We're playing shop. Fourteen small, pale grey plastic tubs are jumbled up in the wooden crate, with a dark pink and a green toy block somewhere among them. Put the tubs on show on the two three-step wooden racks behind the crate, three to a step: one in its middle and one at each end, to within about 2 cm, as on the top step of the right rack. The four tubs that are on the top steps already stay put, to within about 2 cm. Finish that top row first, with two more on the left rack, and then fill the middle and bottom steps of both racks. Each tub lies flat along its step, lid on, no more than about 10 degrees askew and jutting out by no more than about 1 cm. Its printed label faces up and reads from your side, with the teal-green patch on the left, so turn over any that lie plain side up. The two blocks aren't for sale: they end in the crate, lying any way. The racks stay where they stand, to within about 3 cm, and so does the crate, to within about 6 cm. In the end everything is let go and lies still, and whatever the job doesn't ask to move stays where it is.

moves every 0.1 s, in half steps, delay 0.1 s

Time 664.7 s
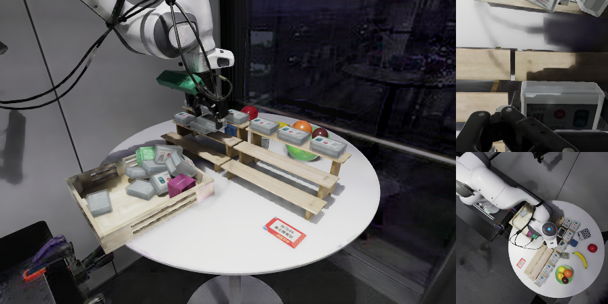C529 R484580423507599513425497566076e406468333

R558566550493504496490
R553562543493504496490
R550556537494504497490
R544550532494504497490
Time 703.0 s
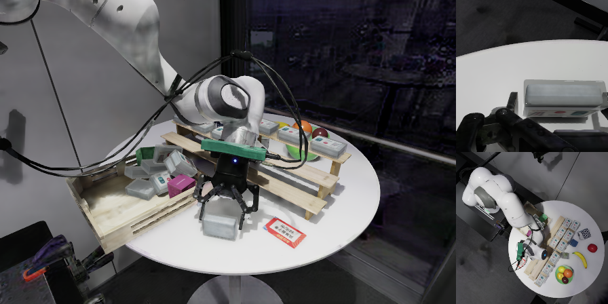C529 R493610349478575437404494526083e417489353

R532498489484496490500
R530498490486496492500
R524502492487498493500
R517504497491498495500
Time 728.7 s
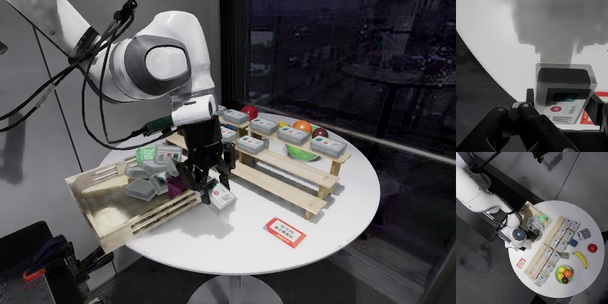C529 R492592353517596479571502570052e399460315

R531572480487532488490
R525570485490528487490
R523566494493520487490
R521566501497516489490
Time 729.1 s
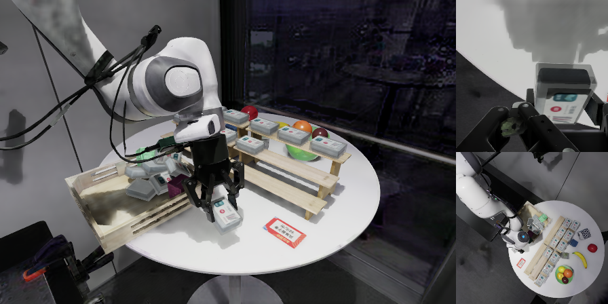C529 R494600349518593469583503556052e405464321

R517562505500508492490
R516558507500504494490
R514550508
R513544510
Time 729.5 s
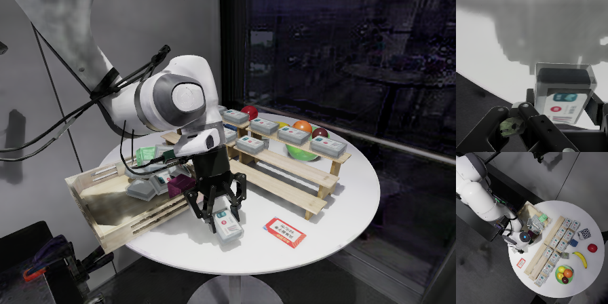C529 R495607347519592467586501551052e409466325

R513534510
R512526511
R510522510
R510518510
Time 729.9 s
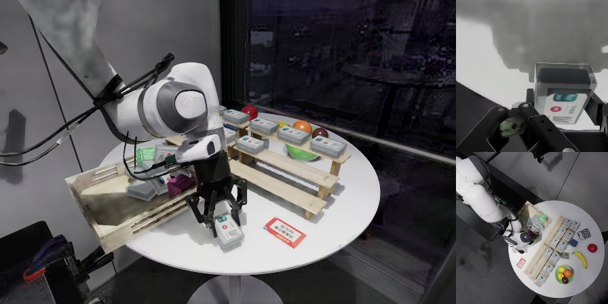C529 R496609348519592467586501551052e410468327

R510518510
R510518510
R507518507
R506514506
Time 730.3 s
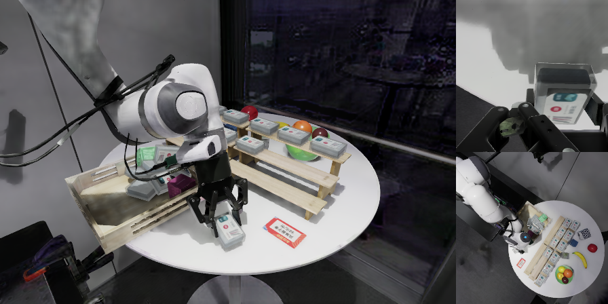C529 R496610348520592467586500551052e411468327

R503510503
hold
hold
R501496499
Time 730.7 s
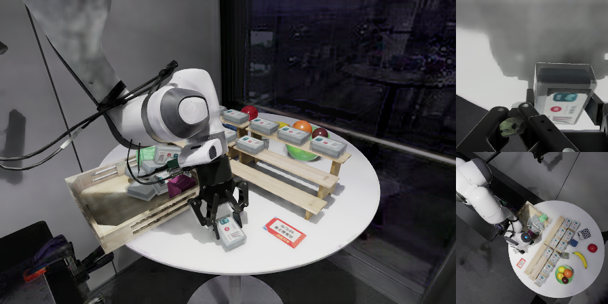C529 R497612349520592467586499552052e412469329

hold
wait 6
R497498500500500500532
R497498500500500500532
R497498500500500500532
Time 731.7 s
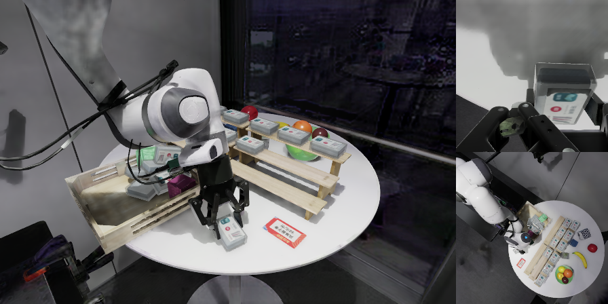C529 R497612349521592467586499552059e412469329

R497498500500500500525
R497498500500500500514
hold
hold
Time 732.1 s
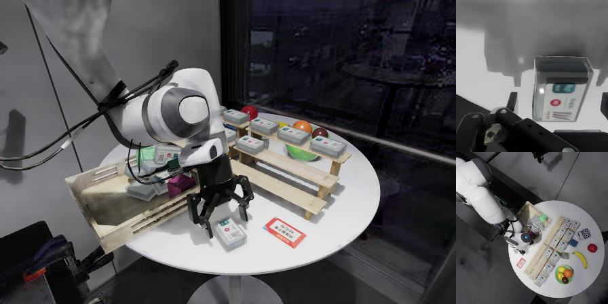C529 R497612349521592467586499552083e412469329

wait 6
R493480499
R489462497
R487450499501490504500
R484446502500480508500
R486450506502454518500
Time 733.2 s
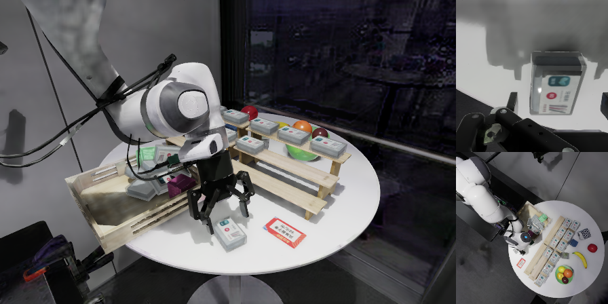C529 R498608350522592468585498553083e410468327

R485456510503432528500
R483466503505412535500
R482474496509400537500
R480478489512394534500
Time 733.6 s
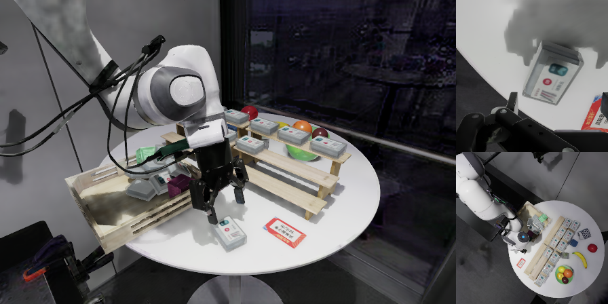C529 R497602351520595475561508579083e407464322

R479482488513392529500
R476480488515392522500
R477480492516400518500
R480484495513424512500
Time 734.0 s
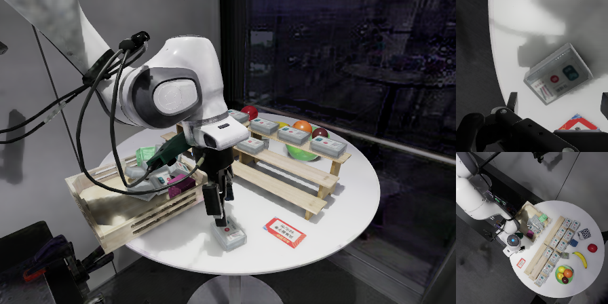C529 R496600349516598489511510599083e404462316

R483482495513428510500
R483482497513426507500
R487488499514430505500
R490492496514438503500
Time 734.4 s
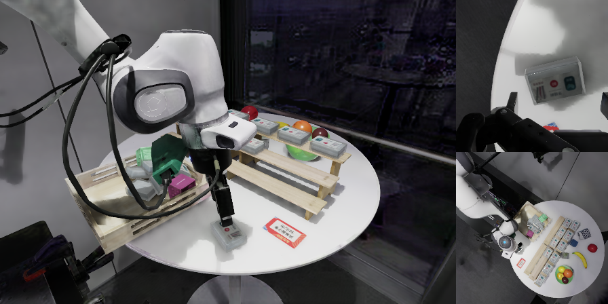C529 R494597348512599500467504594083e401461313

R494506497511460500500
R497518500508476500500
R497518503507488498500
R499514504506494500500
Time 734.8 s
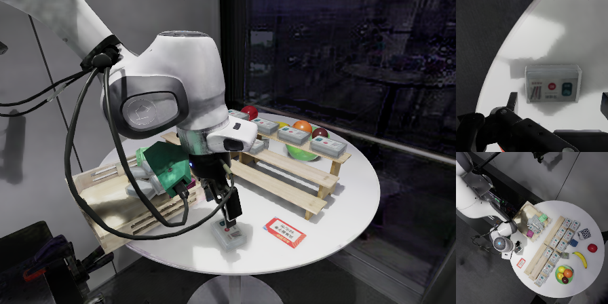C529 R493598347511599504451501587083e401460312

R501512504
R506510503
R506508503
R507508501
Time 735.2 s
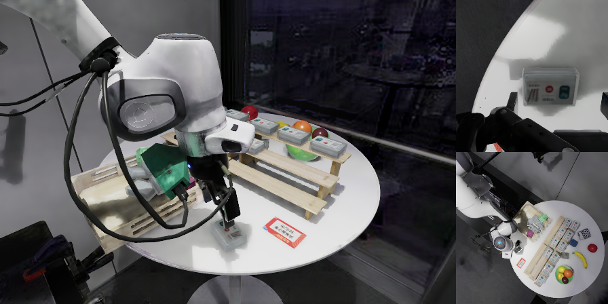C529 R493598348511599505451501587083e401460312

R506508500
R506508500
R504508501
R503508503
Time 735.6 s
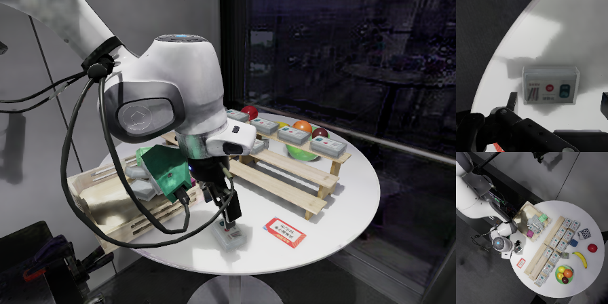C529 R493599347511599507450500587083e401460312

R503504503
hold
R504498501
R504496501
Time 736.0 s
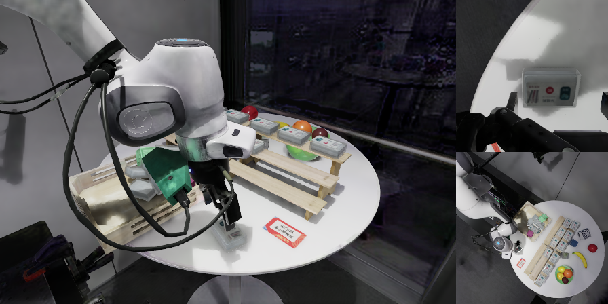C529 R493600348511599507450500587083e402461313

R504496501
R504496501
hold
hold
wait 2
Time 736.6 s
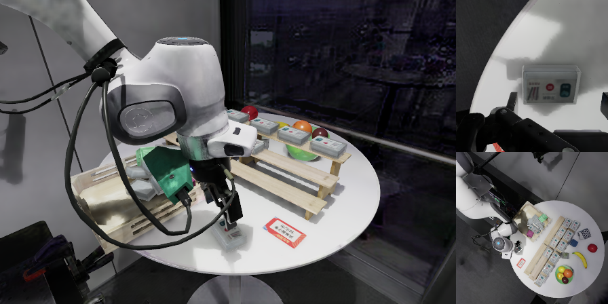C529 R494599348511599507450500587083e402461313

hold
R501520499
R504538499
R506552500500498500500
R510558501
R511550503
R511538505
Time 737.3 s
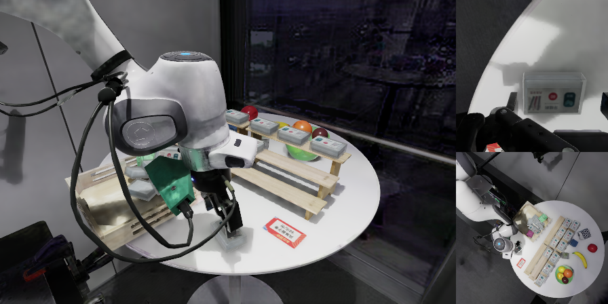C529 R493605347510599507450499587083e406462315

R510524507
R509512505
R506506506
R504504504
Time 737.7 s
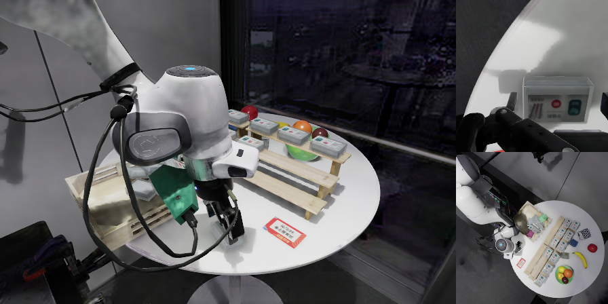C529 R494609348510599507450499586083e410464317

R503504503
R503506503
R504506501
R504508501
R504508501
R504508501
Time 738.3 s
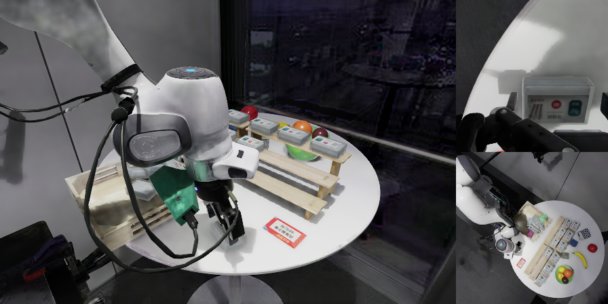C529 R494610348510599507450499586083e410465317

R504506504
R504506504
R504506504
R506506503
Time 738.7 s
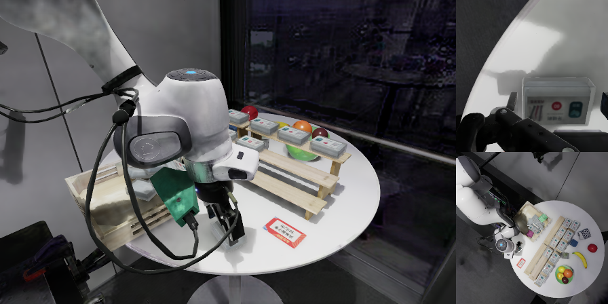C529 R494611348510599507450499586083e411465318

R504506501
R504508501
R504508501
R506508503
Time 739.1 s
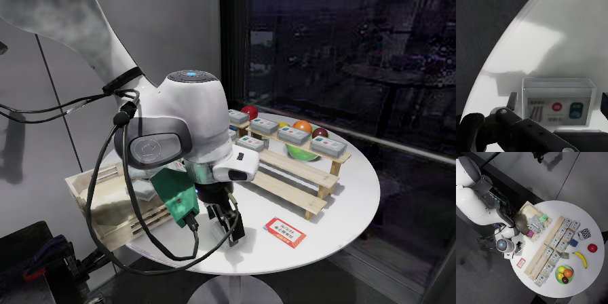C529 R494611348510599507450499586083e411465318

R506508503
R506506503
R506510503
R506514503
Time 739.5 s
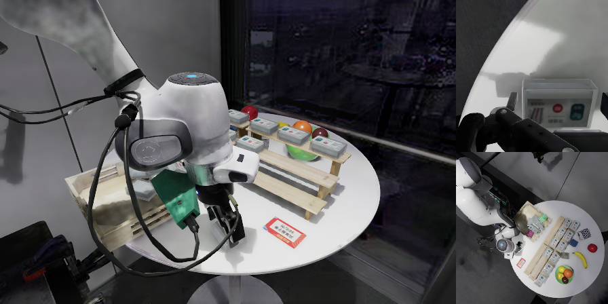C529 R495612348510599507450499586083e412466318

R506520503
R507524504
R506520503
R506514503
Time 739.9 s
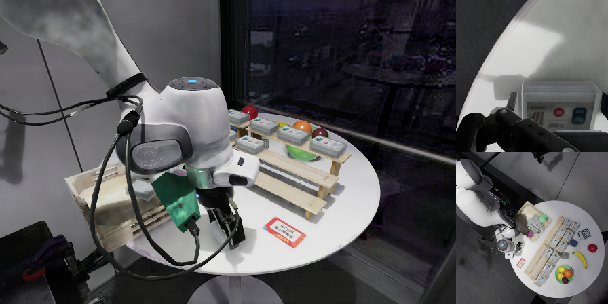C529 R495614348510599507450499586083e413466319

R506508503
R506502503
R506500503
hold
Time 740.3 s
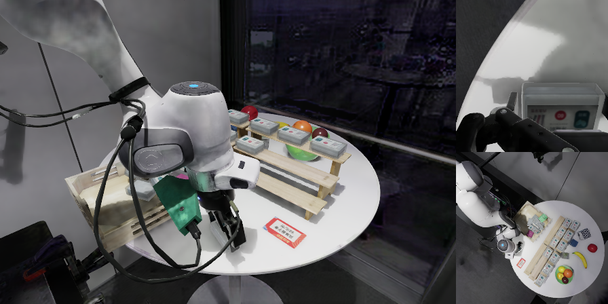C529 R495615348511599507450499586083e415467319

hold
hold
hold
hold
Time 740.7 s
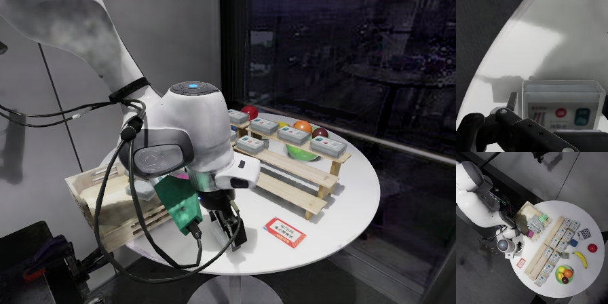C529 R496616348511599507450499586083e415467319

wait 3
R497500500500498500460
R497500500500498500460
R497500500500500500460
R499500499500500500460
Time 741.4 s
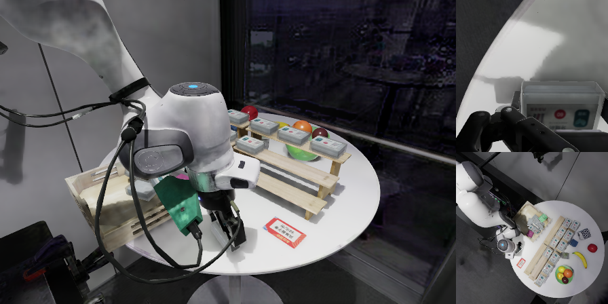C529 R496616348511599507449499586076e415467319

R499500499500500500460
R499500499500500500460
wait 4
R494480500
R490462499
R503438514500498500490
R516414529499494501490
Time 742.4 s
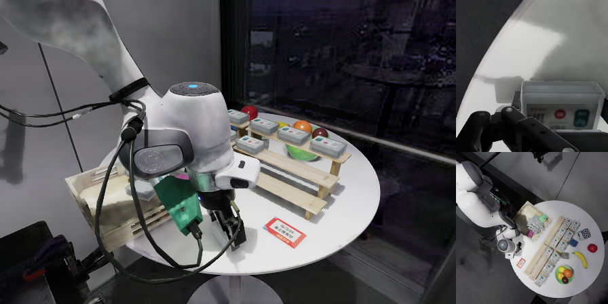C529 R496615349512599508449499586076e414467319

R536400560499488501490
R555394584497484503490
R567400595496480501490
R571412599496480501490
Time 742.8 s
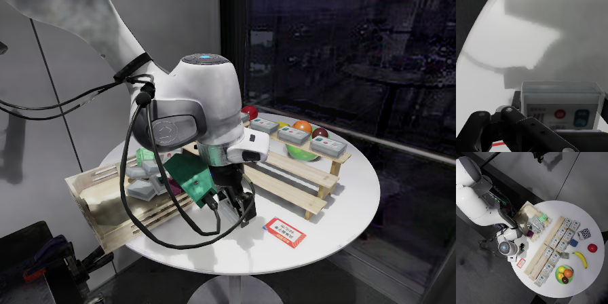C529 R502604357511599510444498583076e411466319

R571424593493478502490
R571436588493478502490
R572448581492478503490
R571456576490480502490
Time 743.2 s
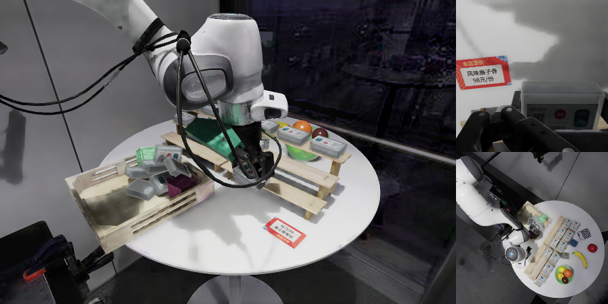C529 R511591372511599513436497577076e412466321

R569462572490482502490
R568464568492482500490
R563474564492484500490
R562482560492488500490
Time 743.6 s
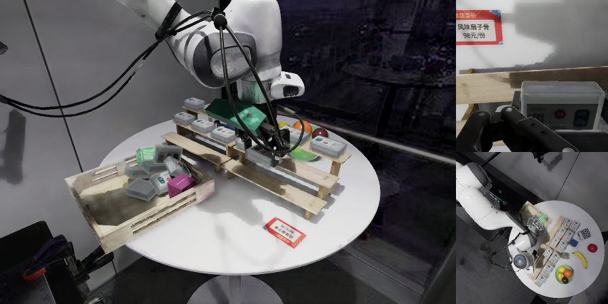C529 R519585383509599514430497571076e417470325

R556504551490492502490
R550520546489494500490
R545532537489494500490
R542536532489496500490
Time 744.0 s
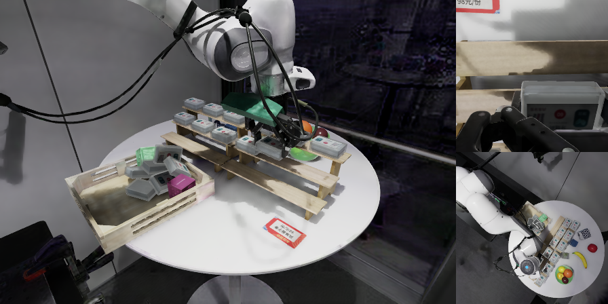C529 R527586392509599515427496568076e423476329

R534532525489498500490
R531524519490498499490
R524516515490498499490
R520510511490498499490
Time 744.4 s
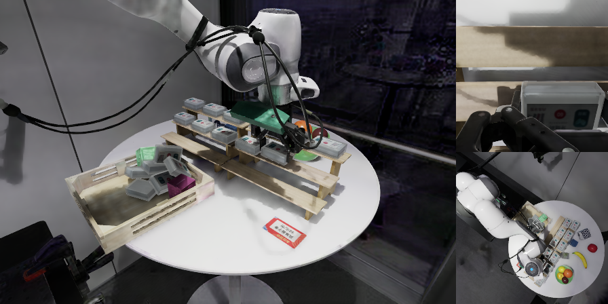C529 R530591395508599514427496568076e427481332

R513502507490498499490
R510496504490500499490
R507494501490500499490
R506492500490500499490
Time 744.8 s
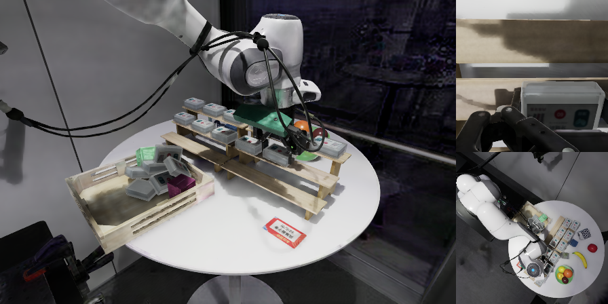C529 R531593397508599514426496568076e429483333

R506492497490500499490
R506492497490500499490
R504494499492500500490
R504496499494502500490
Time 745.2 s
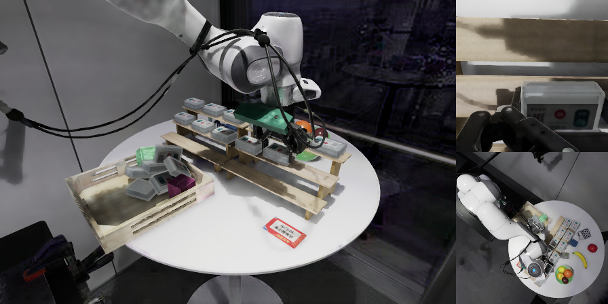C529 R531592397508599512426498567076e429484334

R506500497
R504502496
R501502496
hold
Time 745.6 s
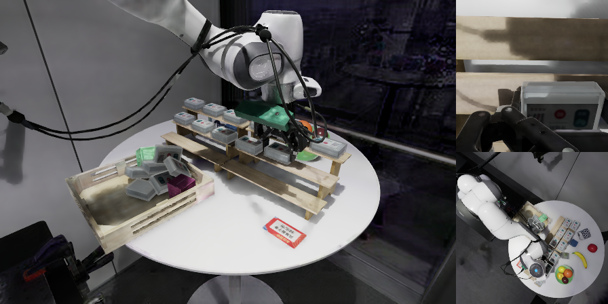C529 R532592397509599510426499567076e429484334

hold
hold
hold
R497498500500500500514
R497498500500500500508
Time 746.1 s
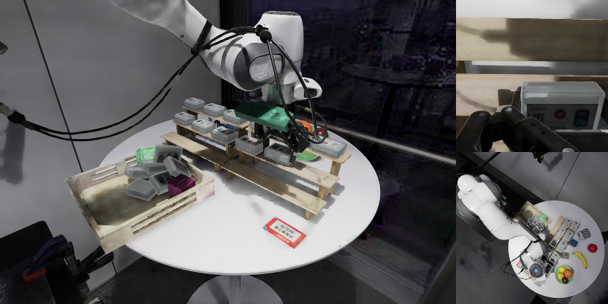C529 R532592397509599510426499568076e429484334

R499498499500500500508
R499498499500500500505
hold
hold
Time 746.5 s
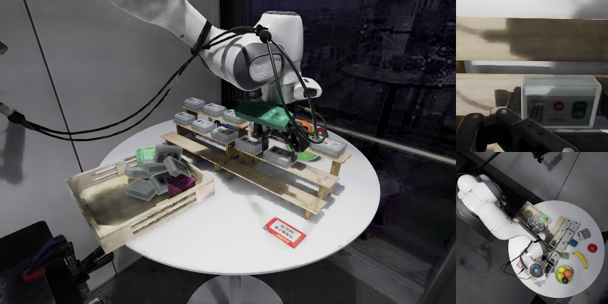C529 R532592397509599510426499568083e429484334

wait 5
R493480496
R487462493
R479440493501508504500
R472426495502514507500
R443432498506534514500
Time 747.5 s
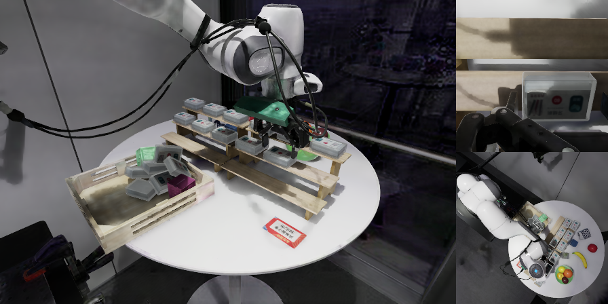C529 R532588396508599510428499569083e428482334

R418444504507550521500
R391464509509572531500
R372478512511586538500
R367484511509596542500
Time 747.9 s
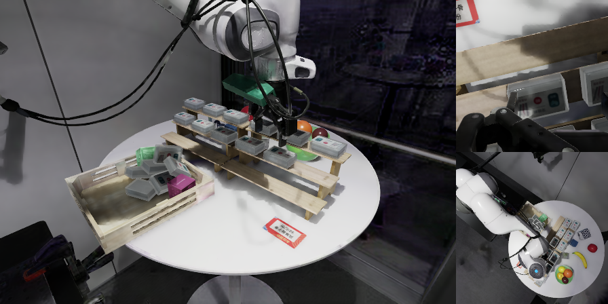C529 R523579397501599510449492586083e423477332

R370486508507602545500
R373484505504604548500
R377484507500606550500
R379482508495606551500
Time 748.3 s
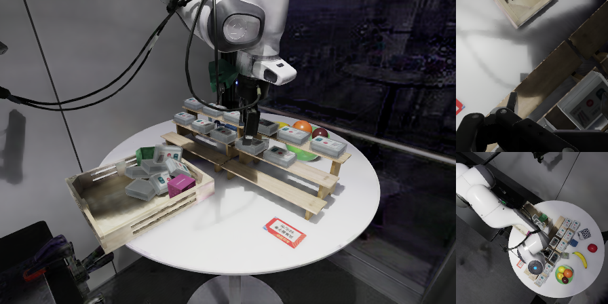C529 R503577399484598514509487599083e417472331

R377482509491604553500
R374482512487602551500
R373480514484600551500
R372480512481592548500
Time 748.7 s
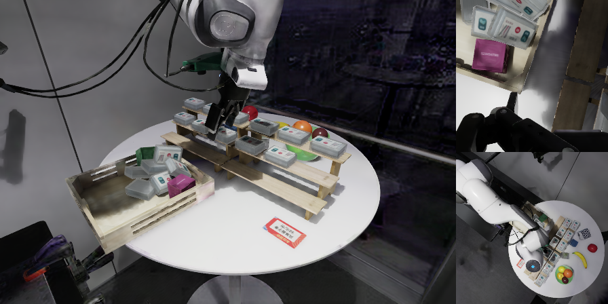C529 R489575400470594517554502584083e413470329

R372478512481584546500
R383484512487566537500
R394488512491552530500
R418502510498534520500
